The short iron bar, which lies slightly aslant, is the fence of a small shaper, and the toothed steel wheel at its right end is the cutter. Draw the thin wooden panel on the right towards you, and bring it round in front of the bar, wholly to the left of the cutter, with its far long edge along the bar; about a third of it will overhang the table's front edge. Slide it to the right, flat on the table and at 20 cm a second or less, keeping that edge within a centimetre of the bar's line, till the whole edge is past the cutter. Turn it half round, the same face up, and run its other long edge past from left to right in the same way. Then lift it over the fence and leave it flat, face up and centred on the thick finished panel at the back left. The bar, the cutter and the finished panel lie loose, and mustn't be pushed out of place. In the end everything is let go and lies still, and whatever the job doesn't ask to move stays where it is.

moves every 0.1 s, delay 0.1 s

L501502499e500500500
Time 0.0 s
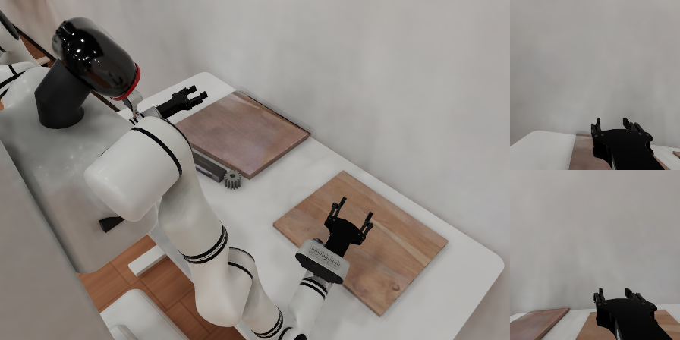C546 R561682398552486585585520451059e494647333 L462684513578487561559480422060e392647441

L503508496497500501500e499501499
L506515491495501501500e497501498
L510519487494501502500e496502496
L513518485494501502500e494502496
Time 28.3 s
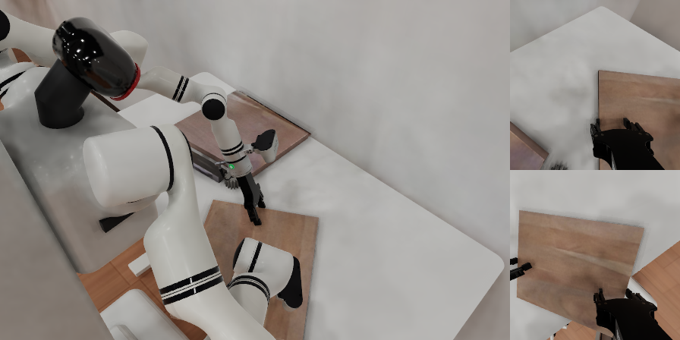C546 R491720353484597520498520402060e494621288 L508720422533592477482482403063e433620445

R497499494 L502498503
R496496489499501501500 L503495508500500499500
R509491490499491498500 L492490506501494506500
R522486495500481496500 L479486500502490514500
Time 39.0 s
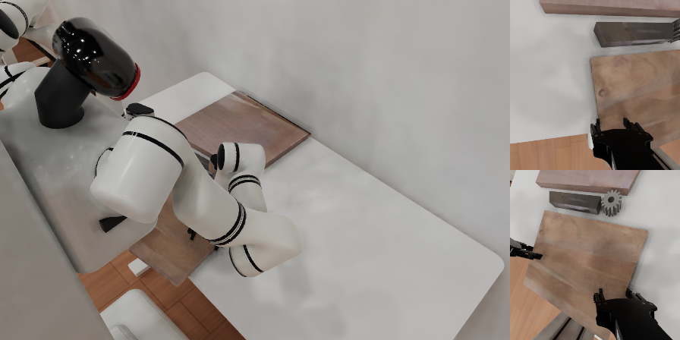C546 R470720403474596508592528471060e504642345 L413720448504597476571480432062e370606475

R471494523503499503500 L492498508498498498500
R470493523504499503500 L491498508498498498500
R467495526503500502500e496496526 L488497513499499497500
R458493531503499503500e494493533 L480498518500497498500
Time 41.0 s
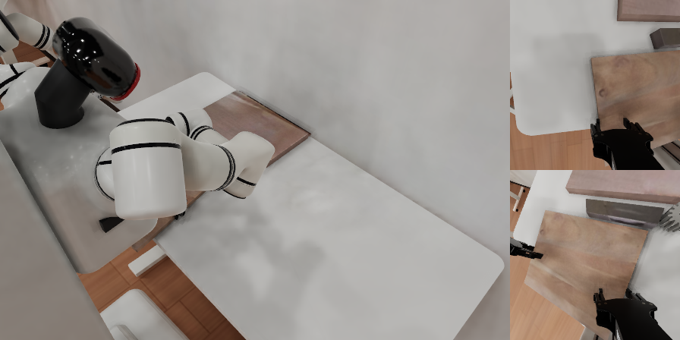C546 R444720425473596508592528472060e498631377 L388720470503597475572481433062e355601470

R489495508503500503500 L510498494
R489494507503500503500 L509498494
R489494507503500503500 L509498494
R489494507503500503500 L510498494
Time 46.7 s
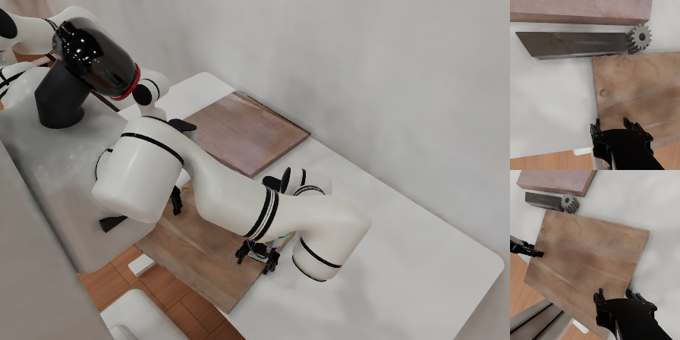C546 R504720383473596508592528474060e527617329 L447721428503597476573481435063e401619470

R518498488 L538495470498501496500
R519498488 L537495469498501497500
R519497488 L537495468497501497500
R518498488501501502500 L536495468497500497500
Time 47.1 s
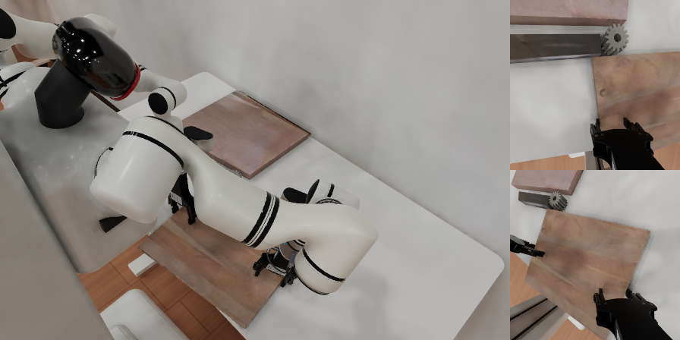C546 R514721375473596509592529474060e527615323 L458721420503597476573481434063e412621465

R516498489 L534495470497500497500
R507497496 L525495477497500497500
R504498498 L522495479497500497500
R505498499 L522495480497500497500
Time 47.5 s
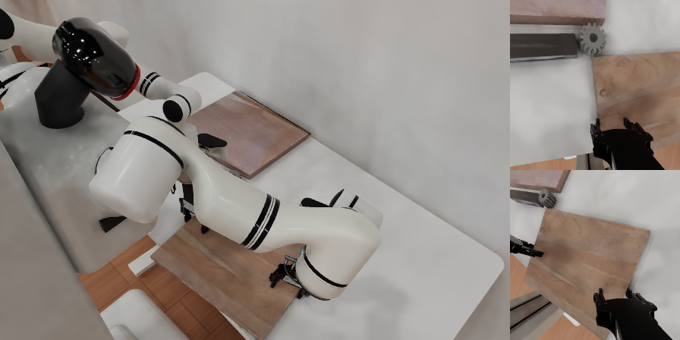C546 R522721368473596508592528474060e527613320 L466721414503597476573481434063e420622458

R506498498 L524495478497500496500
R503498499 L521495480497500497500
R499498503 L516495484497500497500
R497498504 L514495486497500497500
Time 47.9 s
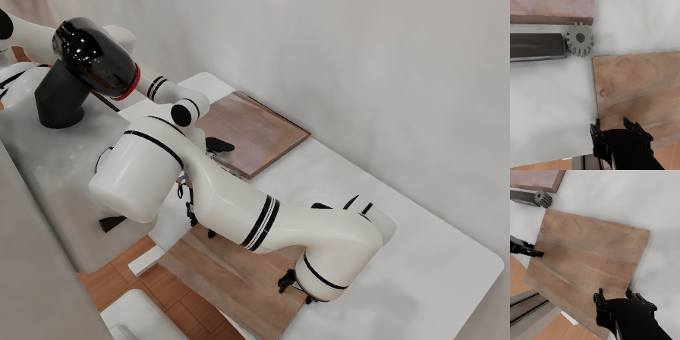C546 R527721365473596508592528473060e527613320 L471721410503597476573481434063e425622455

R497497505 L515495486497499497500e509494496
R499498504 L517495485497499497500e510493495
R499498503 L517495486497500496500
R498497504 L516495486498500497500
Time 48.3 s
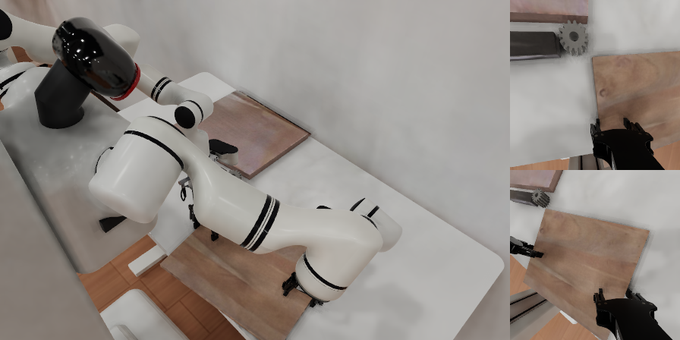C546 R529721363473596508592528473060e527613320 L473721408503597475573481434063e427621453

R497497505 L514495486498500497500
R495498506 L512495488497500497500
R492498508 L510496490497499497500
R492498509 L510495491497499497500
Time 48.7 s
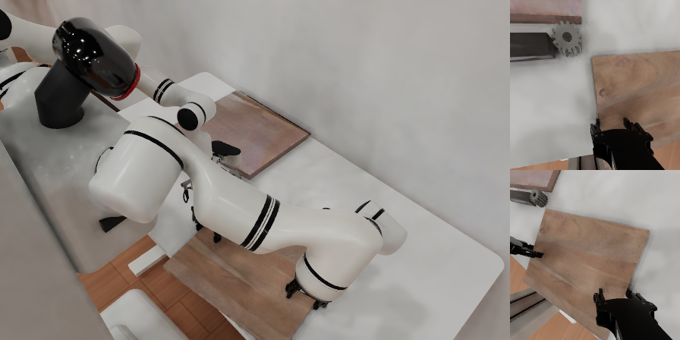C546 R531721362473596508592528473060e527613320 L474721407503597476572481434063e429620452

R492497509 L510495491497500497500
R492498509 L510495491497500497500
R492498509 L510495491497499497500
R492498509 L509495491497499497500
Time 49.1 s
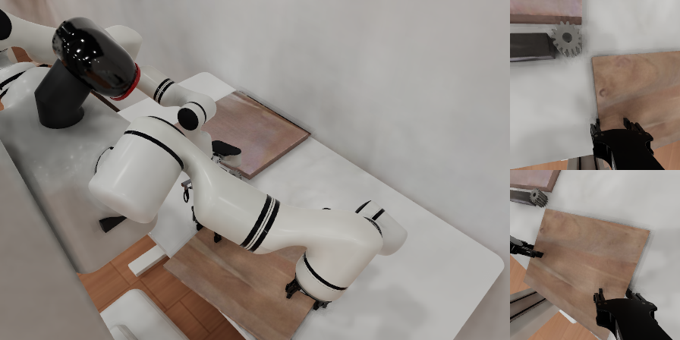C546 R531721362473596508592528473060e527613319 L474721407503597475572481434063e429621452

R492498509 L509495491498499497500
R492498509 L510496491498499497500
R492498509 L509496491497500497500
R492498509 L509496491497500497500
R492498509 L509495491497499497500
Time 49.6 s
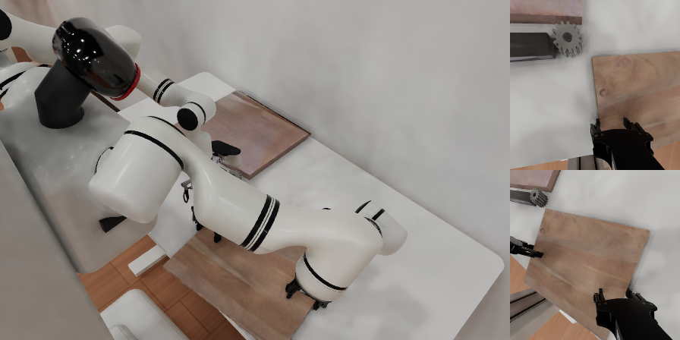C546 R531721362473596508592528473060e527613319 L474721407503597476572481434063e429621452

R492498509 L509495491497499497500
R492498509 L510496491498500497500
R492498509 L510496491498500497500
R492498509 L509495491497500497500
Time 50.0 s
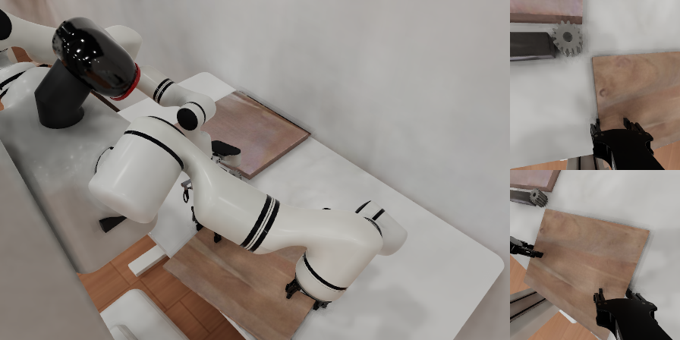C546 R531721362473596508592528473060e527613319 L474721407503597476573481434063e429621452

R492498509 L509495491497499497500
R492497509 L510496491497499497500
R492497509 L510496491498500497500
R492498509 L510495491498500497500
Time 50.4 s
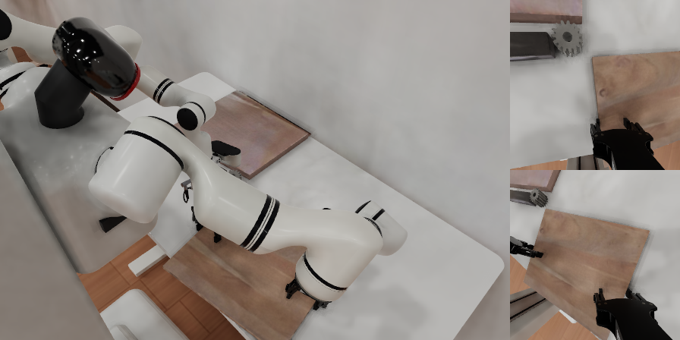C546 R531721362473596508592528473060e527613319 L474721407503597475573481434063e429621452

R492498510 L509495491497500497500
R492498510 L509496491497499497500
R492498510 L509496491497499498500
R492498510 L509495491498500497500
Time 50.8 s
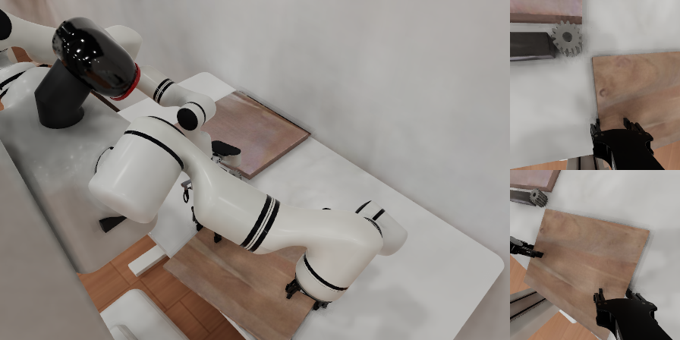C546 R531721362473596508592528473060e527613319 L474721407503597475573481434063e429621452

R492498510 L509495491498500497500
R492498510 L509496491497500497500
R492498510 L510496492497499497500
R492498510 L510495492498499497500
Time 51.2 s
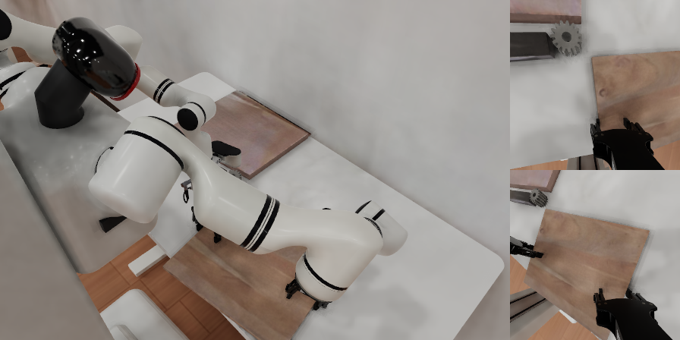C546 R531721362473596508592528473060e526613318 L474721407503597475572481434063e429620452

R485498505502504502500 L508496492499501496500
R478498499502508502500 L506496493500504495500
R471498490502511502500 L507495493500505493500
R468498485502513502500 L509495491500505492500
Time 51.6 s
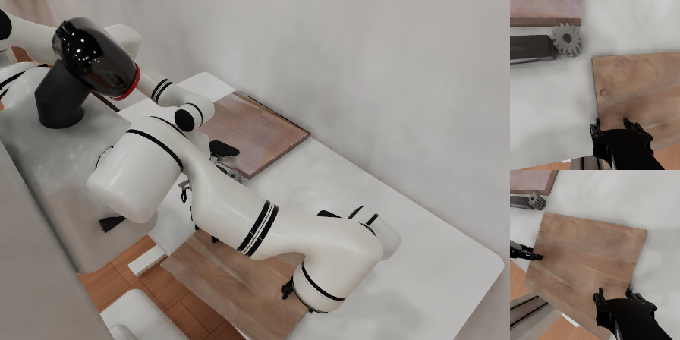C546 R526721359475596511589528463060e524611312 L473721408504598479569482430063e429620452

R467498483502513502500 L511495490501504492500
R467498483502513502500 L511495489501504492500e503494501
R471498488502511501500 L511495488500505492500
R474498491502510501500 L511495488500505493500
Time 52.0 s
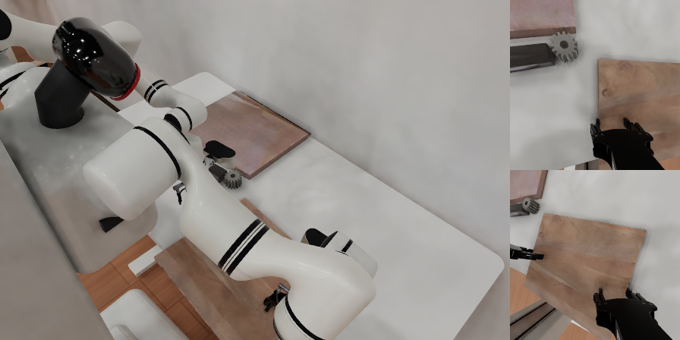C546 R517721351476596515581528449060e519608301 L473721408509598483564481426063e428619454

R488499491501505501500 L505498499501503496500
R501501488499501500500 L498501508501501499500
R498497489505503498500e480496479 L497501507
R489493487512504496500e463491464 L498501504501499500500
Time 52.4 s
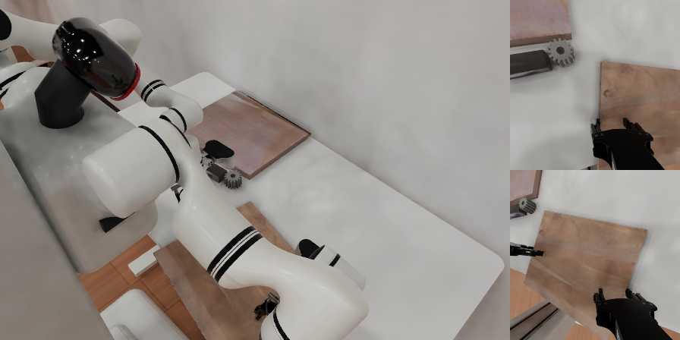C546 R513720347478596519578529445060e514606294 L474721409512598485561480423061e428618454

R477495480515506497500
R476496479516508497500 L499500500500499500500
R475498481517510496500 L498500500e495506501
R473500481518510496500 L498500500499499500500e494506501
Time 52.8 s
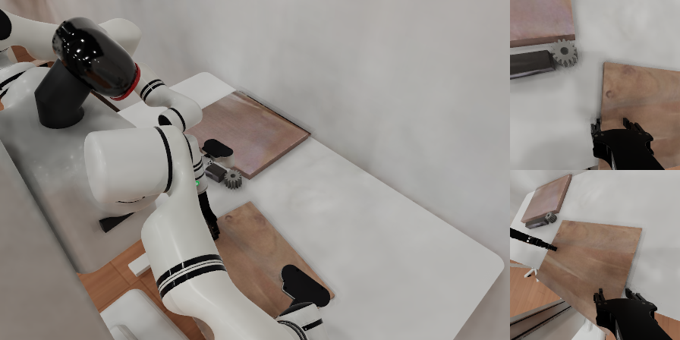C546 R507718341486590541580535450060e494604281 L474721410512598485562481424061e428618455

R472501482516509497500 L498500499
R473501487516509498500 L500500499500498500500
R484500496510506500500 L500500500
R493499502503504502500 L500500500
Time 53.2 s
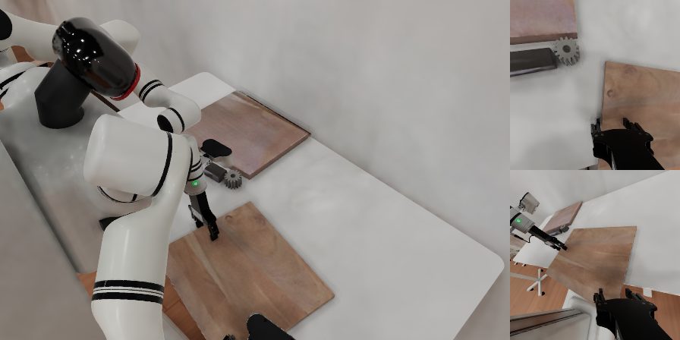C546 R497718333495580560578540452060e470610278 L473721410512598485563481425061e427619455

R501498504
hold
hold
hold
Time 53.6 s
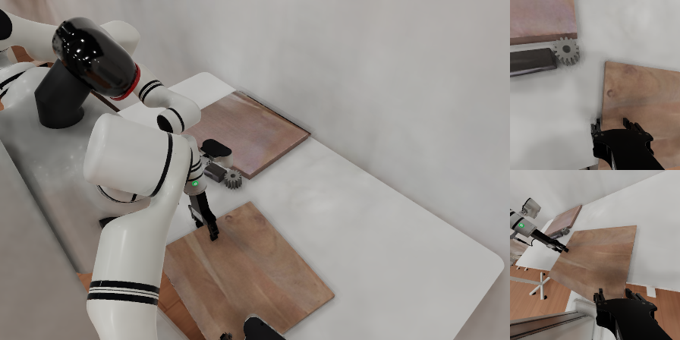C546 R496718334496579561577542452060e468611278 L473721410512598485563481425061e427619455

hold
hold
R501506501 L499501499
R501512502500499500500 L497502498500499500500
R500515504 L498502498
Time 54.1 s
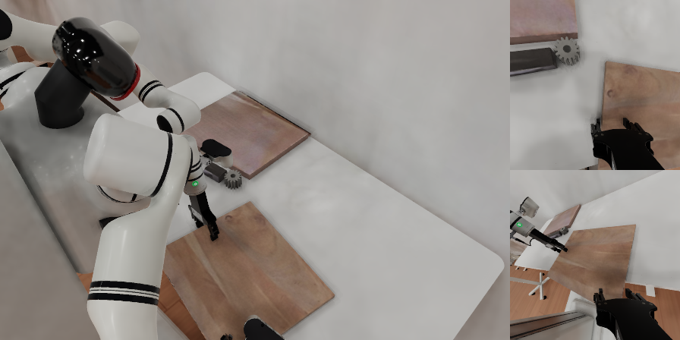C546 R497719333496579561577541451060e468612279 L473721410513598485564480426061e426620455

R498515505 L499503499
R495508509502499501500 L502501495499500499500
R492500513 L504499492498500499500
R492497513503498501500 L505497488497500499500
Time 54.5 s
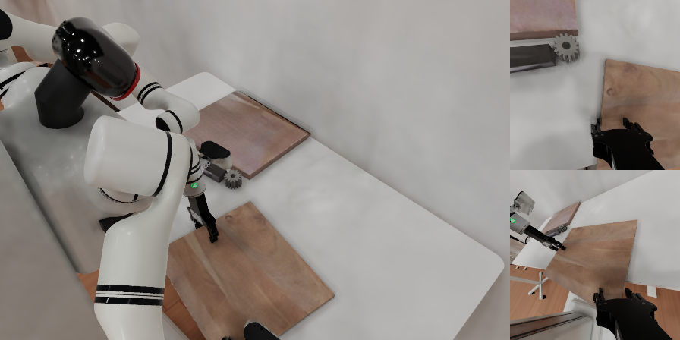C546 R496724335495579561577542452060e469616281 L473722408513598485564480426061e426620455

R492496511503499501500 L505496486496500498500
R491494513504499502500 L506494484496500498500
R490492515505498503500 L507492482495500497500
R490485515505498503500 L508485481495501497500
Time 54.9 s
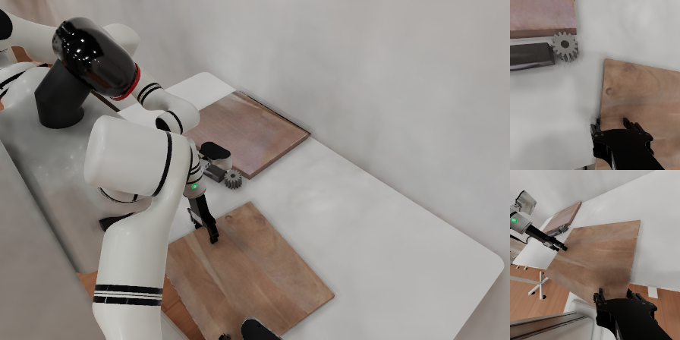C546 R495724336496579562577542452060e468615280 L473722408513598484565480426062e426620455

R490478516505498503500 L509479480494501497500
R490473515504498502500 L509475481494500497500
R491472513504498502500 L509472481494500497500
R491474512504497502500 L509473480494501497500
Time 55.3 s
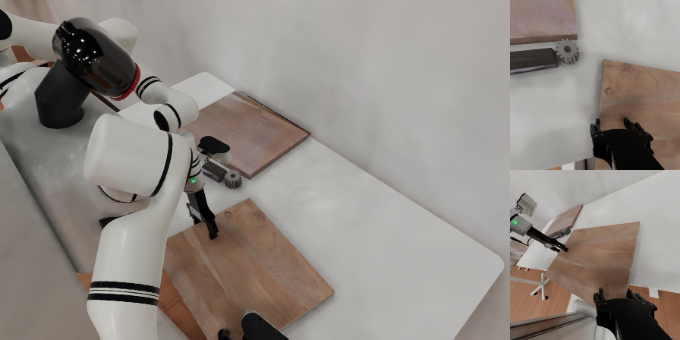C546 R495716336495578562577542452060e467610278 L473715408513598485564480426063e426618456

R490476512504498502500 L509475481495501497500
R490483513504498502500 L508483481495500497500
R490490513504498502500 L509489481494500497500
R491493514504498502500 L509492481494500497500
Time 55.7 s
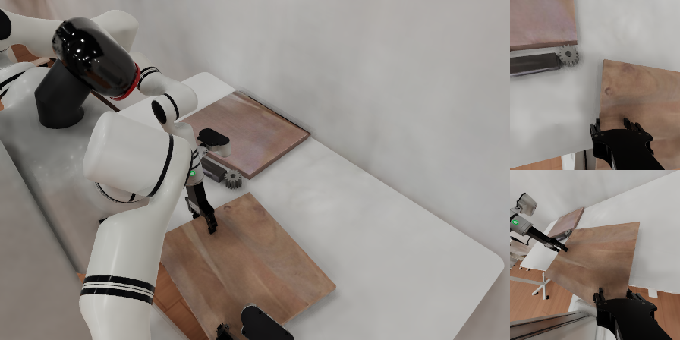C546 R495712336495579562577542452060e466606277 L472711408513598485564480426063e427615458

R491493514504498502500 L509492482494500497500
R491493514505498502500 L509492481494500497500
R491493513504498502500 L510492481495500497500
R491493513504498502500 L510492481495500497500
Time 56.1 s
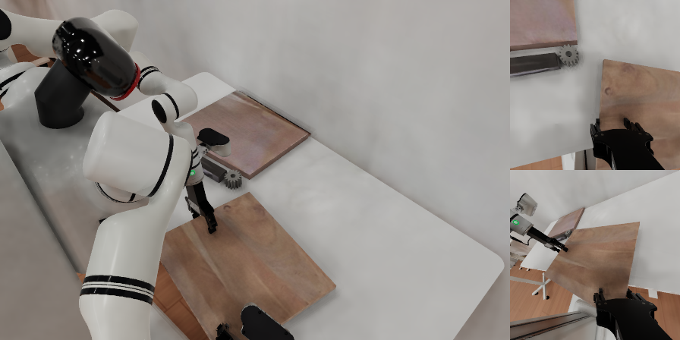C546 R495712336495578562577542452060e466606277 L472711408513598484564480426063e427615458

R491494513504498502500 L509492481494501497500
R491494513504497502500 L509493481494501497500
R491494513504497502500 L509493481494500497500
R491494513504498502500 L509493481494500497500
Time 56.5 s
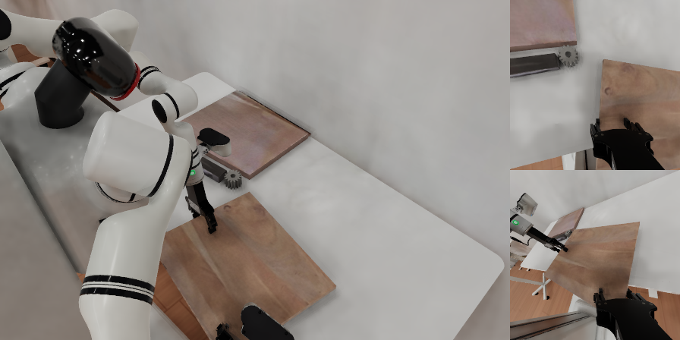C546 R495712336495578562577542452060e466606277 L472711408513598484564480426063e427615458

R491494513504498502500 L509493481494500497500
R491494513504498502500 L510492481494500497500
R496492522504497502500 L513491490495499496500
R501491532504495502500 L517489498496497495500
R507489542504494501500 L520488505497497494500
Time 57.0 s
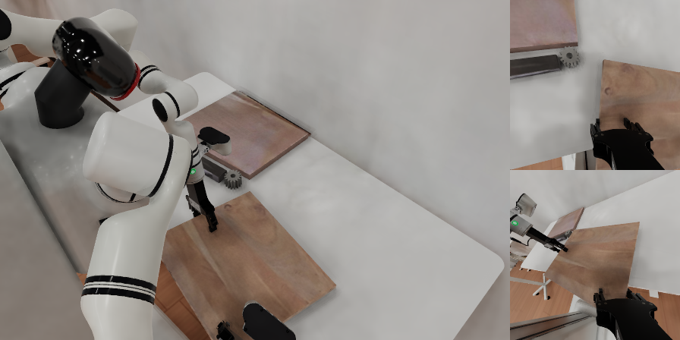C546 R496711338494578562577543452060e468606277 L473711410513598485565480426063e427614459

R509488546504494501500 L522487507497497494500
R507488544504493501500 L522487504496497494500
R506489545504493501500 L521487504496497494500
R504489547503494501500 L521487506496497493500
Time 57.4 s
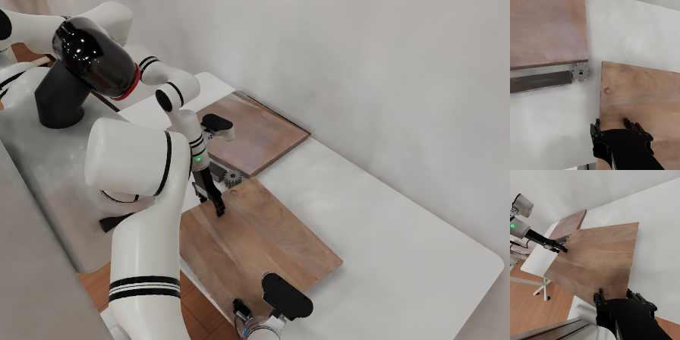C546 R503710351492579561578543455060e479607278 L477709421517598490567481428063e424612462

R504488546503494501500 L522487505496498492500
R503489546504493501500 L522487506496498492500
R501490547504493501500 L522487507496498492500
R500489547504494500500 L522488507496498492500
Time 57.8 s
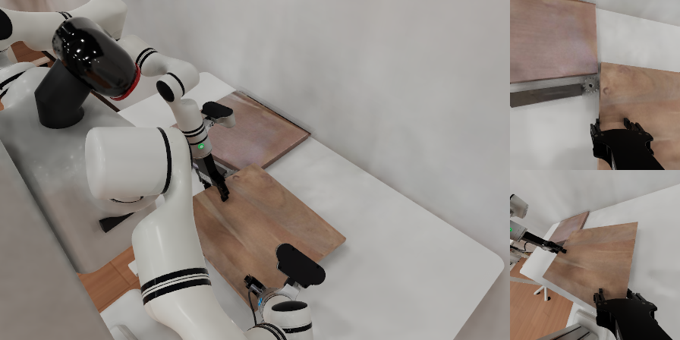C546 R509709364490579561580543458060e492609282 L479708432520598495569482430064e421610465

R499489548504494500500 L521489507497498491500
R498490549503494500500 L520489509497498491507
R497490549504494500500 L518489508497500491500
R495489550505494500500e521515523 L516490508497500491500
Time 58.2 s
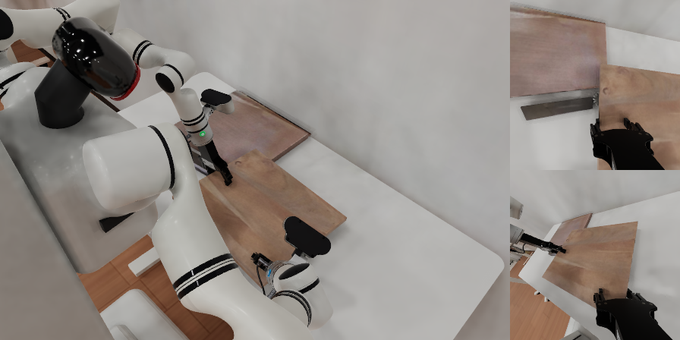C546 R512708378488579560581542460060e503612289 L480707445524597500571482432064e416608469

R492489551504496501500 L516490509497500491500
R490490552504496500500 L514490509497500492500
R490488553505495499500 L513490510497499492500
R488486555506495500500 L513491511498499491500
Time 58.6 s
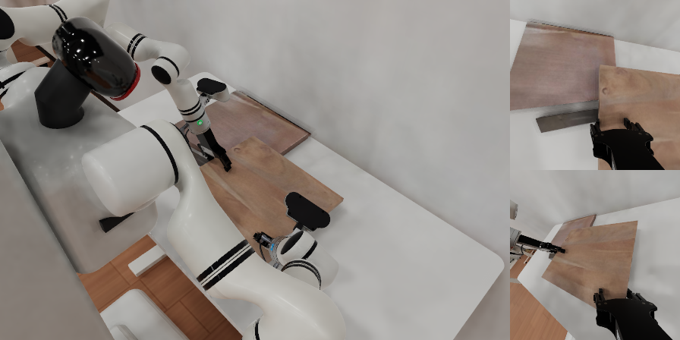C546 R513708391487580559582542462060e512616297 L479706458528596505572482433064e410607472

R487486554506495501500 L513491511498500490500
R487488539505496501500e504515519 L516491496496502492500
R486488539505497501500e502516520 L516490497496502492500
R484489545505497502500 L517490504497501491500
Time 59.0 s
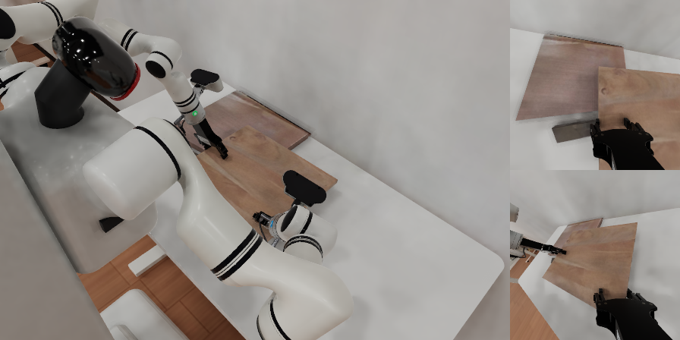C546 R512707404486579559584542464060e516621307 L476706469531595510573483433064e404606475

R484485554506496501500 L514490512498500491500
R483485555506496501500 L515491513498500490500
R483486555506496501500 L516491513499500490500
R481486553506497502500 L516491513499500490500
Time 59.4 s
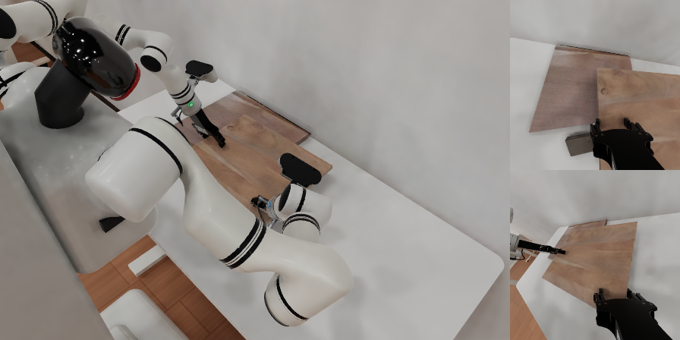C546 R511707419485579559585541466060e519626320 L473706483535593515574483434064e397605477

R481486554506497502500 L517491514499501490500
R481486554505496502500 L517492515499501490500
R481485554505496502500e496511540 L518492514500501490500
R480486553506496502500e493510539 L518492515501500490500
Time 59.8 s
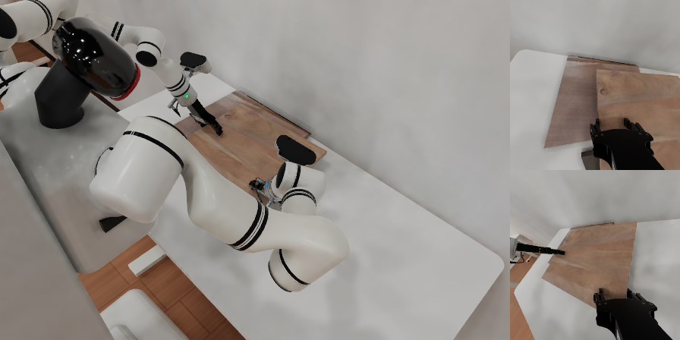C546 R510707432485579559585541467060e520628332 L471706495538590520573484434064e393605477

R478488553506497503500 L517493516501501490500
R478487553505497503500 L518493516501502490500
R477486554506497502500 L517494517502500489500
R477486554506497502500 L517495517502500489500
